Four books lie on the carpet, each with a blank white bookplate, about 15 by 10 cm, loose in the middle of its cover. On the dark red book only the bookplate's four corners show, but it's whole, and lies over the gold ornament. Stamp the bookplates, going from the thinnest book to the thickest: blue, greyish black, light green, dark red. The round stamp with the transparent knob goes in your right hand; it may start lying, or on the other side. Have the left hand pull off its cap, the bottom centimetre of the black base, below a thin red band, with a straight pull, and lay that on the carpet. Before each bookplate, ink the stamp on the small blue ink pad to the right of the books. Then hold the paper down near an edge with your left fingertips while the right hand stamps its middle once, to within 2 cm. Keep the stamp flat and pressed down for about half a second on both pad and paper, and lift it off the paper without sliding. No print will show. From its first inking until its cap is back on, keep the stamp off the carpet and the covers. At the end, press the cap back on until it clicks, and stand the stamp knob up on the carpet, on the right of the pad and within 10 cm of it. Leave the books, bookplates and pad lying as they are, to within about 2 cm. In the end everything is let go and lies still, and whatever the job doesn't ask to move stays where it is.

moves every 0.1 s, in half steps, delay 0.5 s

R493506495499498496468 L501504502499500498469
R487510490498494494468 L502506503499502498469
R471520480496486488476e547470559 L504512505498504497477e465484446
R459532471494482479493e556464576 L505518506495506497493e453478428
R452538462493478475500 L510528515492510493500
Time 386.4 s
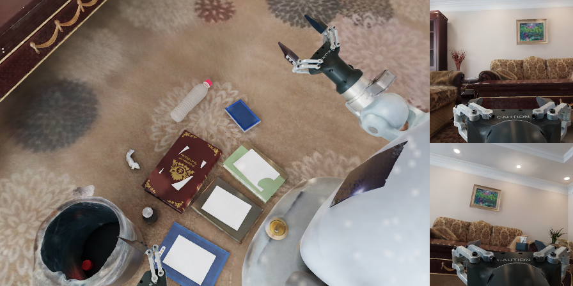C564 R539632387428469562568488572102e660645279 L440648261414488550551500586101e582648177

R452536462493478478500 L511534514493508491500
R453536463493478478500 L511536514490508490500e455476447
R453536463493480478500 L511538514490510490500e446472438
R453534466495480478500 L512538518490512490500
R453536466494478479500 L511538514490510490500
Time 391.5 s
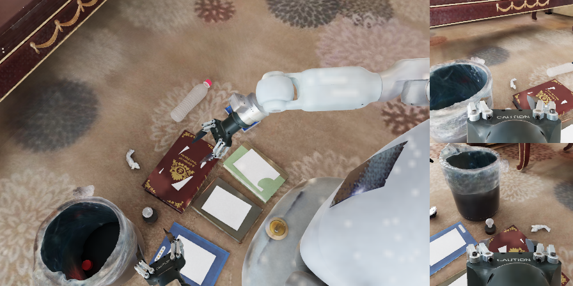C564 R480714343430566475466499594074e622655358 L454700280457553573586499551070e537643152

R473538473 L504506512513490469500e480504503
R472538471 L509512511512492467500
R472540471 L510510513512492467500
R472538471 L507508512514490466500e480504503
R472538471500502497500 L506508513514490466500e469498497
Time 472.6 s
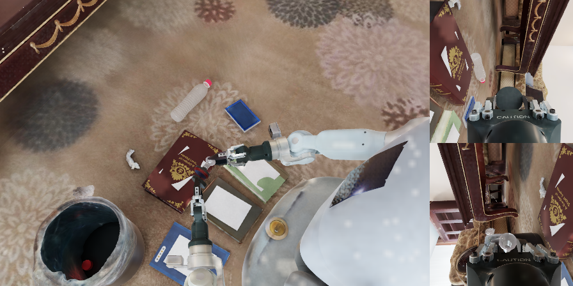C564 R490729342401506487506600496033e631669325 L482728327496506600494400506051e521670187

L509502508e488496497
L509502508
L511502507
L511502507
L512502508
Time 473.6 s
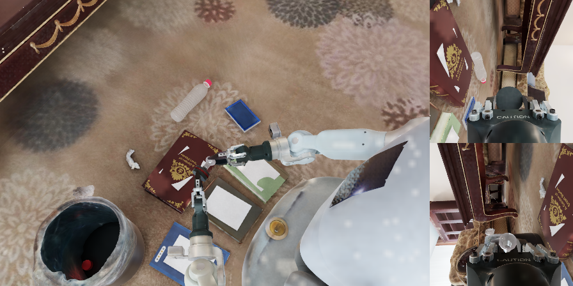C564 R490729342401506488506600496033e631669325 L483729332496507600494400506051e518671190

L508500504
L507500502
L507500502
L507500502
L506500501498502501517
L504500502498502501517
L501498502500500500513
L493502498
L495502497
L495502497
L495500497
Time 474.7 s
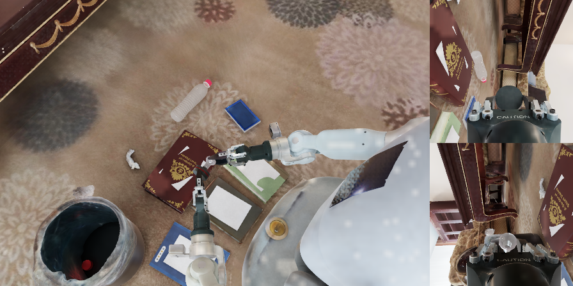C564 R490729342401506487506600496033e631669325 L485729333497507600494400507063e518671190

L497500487
L498500476
R505502509503500498490 L499494454
R511504517508498494490 L502486442
R523506538518496491490e522478547 L504478438
R532510553524494488490e526470558 L505470442
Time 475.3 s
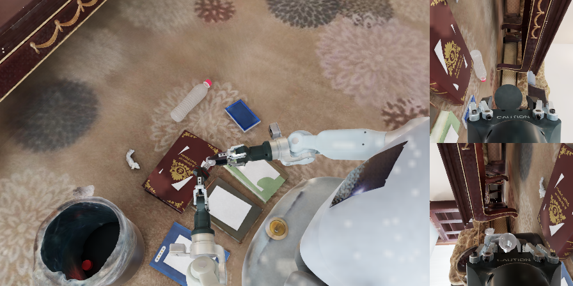C564 R490729342401506487506600496033e632668325 L484729333496507600494400507067e519671189

R534512562528492488490 L502472458
R533510561528494488490 L502478470
R536510564530494486490 L503486488
R536510564530492486490 L503496495
R535510567530494486490 Le486494496
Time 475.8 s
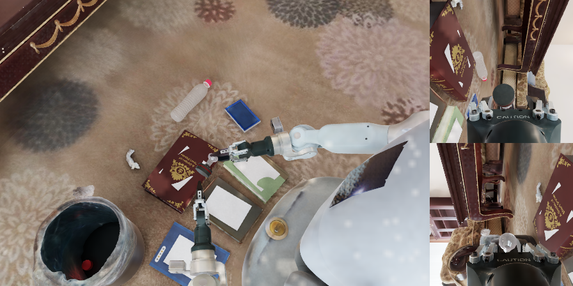C564 R494731348402513486512599506033e634665331 L484726319496507600494400507067e519666180

R534508568528494488490 Le486494496
R534508565528492488490
R534510568531494488490
R535512567530494486490
R536510564528494488490
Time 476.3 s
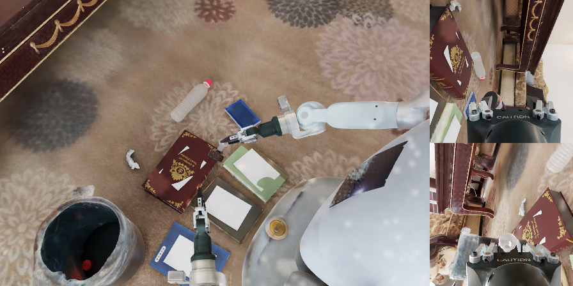C564 R502734364405529485523592532033e639658342 L484723316496507600494400507067e519663175

R535508567528494488490
R537512565530494486490
R537512565530492486490
R535510567528492488490
R536510568529494485490
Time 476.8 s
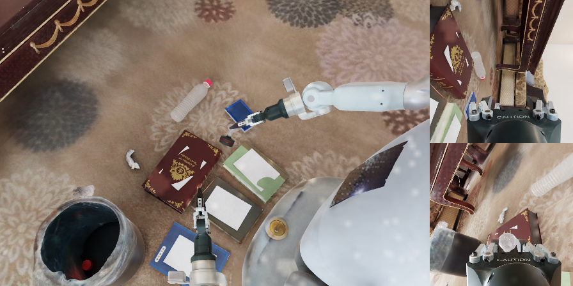C564 R511737380410543489530577556033e642651350 L484723316496507600494400507067e518663174

R538512567529494485490
R536510564528494488490
R535512567528494488490
R538512567530494486490 Le490496497
R539510568530494486490 Le489496496
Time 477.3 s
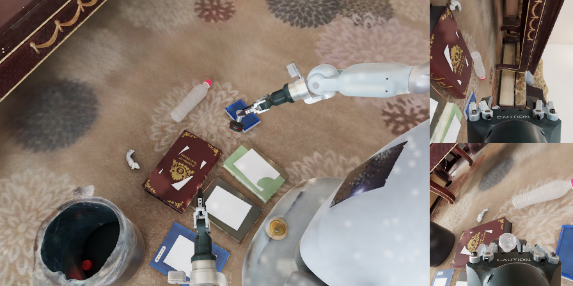C564 R520740396417556496534556576033e643645356 L485723316496507600494400507067e518663174

R538510567530494486490e501492507
R538512567527494486490e499494506
R535512567527494489490
R538518564528494488490
R534536552521496488490
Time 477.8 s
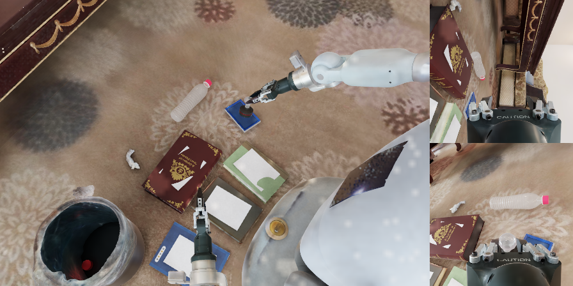C564 R529742411424565507534530589033e644640361 L484723316496507600495400507067e517662174

R527552540517496492490
R517560522509498495490
R513558510
R508546507
R505526506
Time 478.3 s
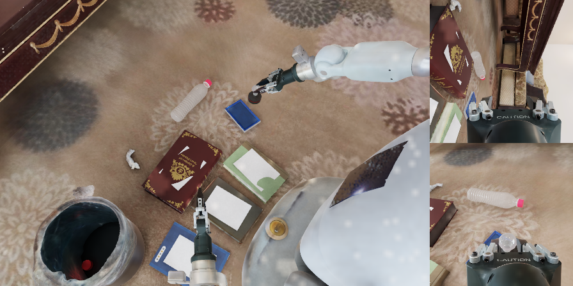C564 R537747427431570518530505595033e642640362 L485723316496507600494400507067e517662174

R508522504
R507522502
R507524499
R507520499
R507514502
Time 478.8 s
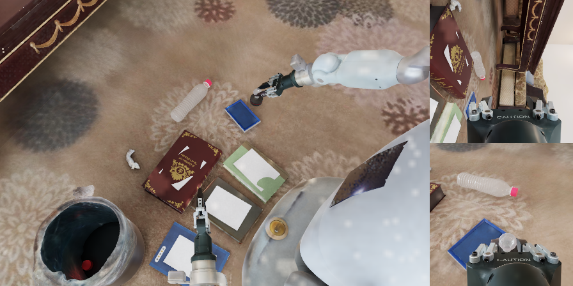C564 R539759429432570520529501596033e636646361 L485723316496507600494400507067e516662174

R507514502
R508514501
R509512498
R507508499
R507506499
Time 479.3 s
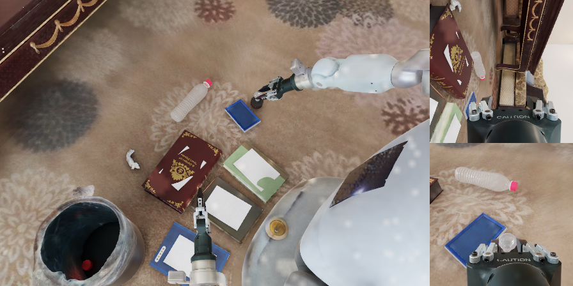C564 R540763429432570520529501596033e633648360 L485723316496507600494400507067e516662174

R507506499
R506506498
R506506498
R506506498
R506506498
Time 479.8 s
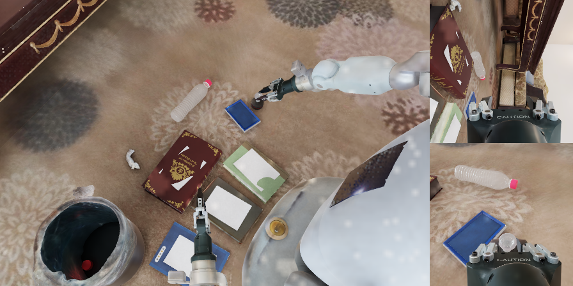C564 R541765429431570521529501596033e632649360 L485723316496507600494400507067e516662174

R504506499
R504506499
R504502499
R503500498
R503500498500500497527
R503502498502500499527
R502500499500500500522
R502498499500500500507
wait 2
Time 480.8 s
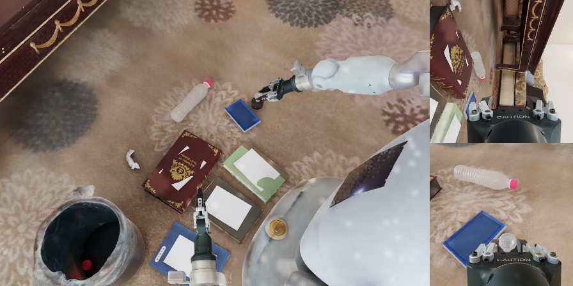C564 R541765429432570521529500596037e632649360 L485723316496507600494400507067e516662174

hold
hold
R509494498
R516488498
R531474493
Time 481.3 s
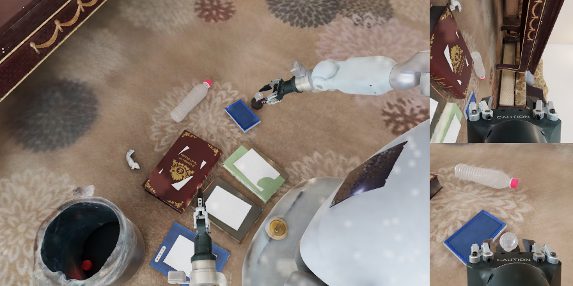C564 R541765429432570521529500596059e634649360 L485723316496507600494400507067e516662174

R538464487
R545460482
R542460479
R542460482
R542460482
R532470485
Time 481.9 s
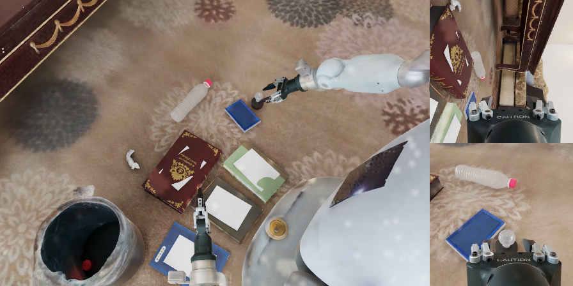C564 R547760428432570521530500595059e639644360 L485723316496507600494400507067e516662174

R521480488
R507488492
R500494497
R497498500
hold
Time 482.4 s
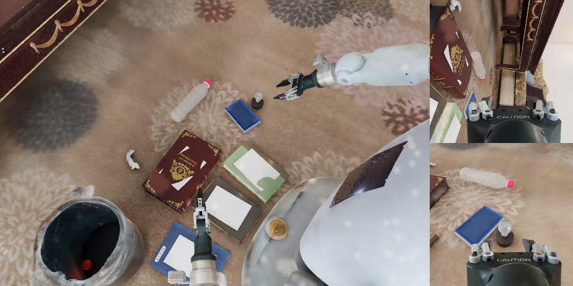C564 R558751424433571521530500595059e650634360 L485723316496507600494400507067e516662174

hold
hold
hold
hold
hold
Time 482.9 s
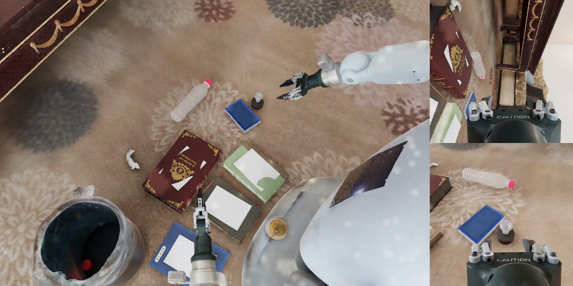C564 R559750423432571521529500596059e653631360 L485723316496507600494400507067e516662174

hold
hold
hold
hold
hold
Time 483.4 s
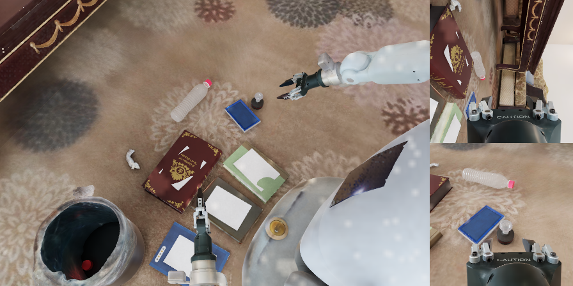C564 R559750423432571521529500596059e653631360 L485723316496507600494400507067e516662174

hold
hold
hold
hold
hold
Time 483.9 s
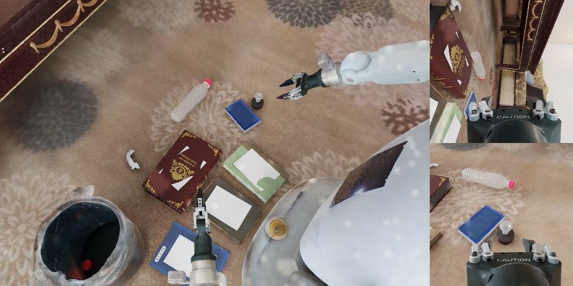C564 R559750423432571521529500596059e653631360 L485723316496507600494400507067e516662174

done
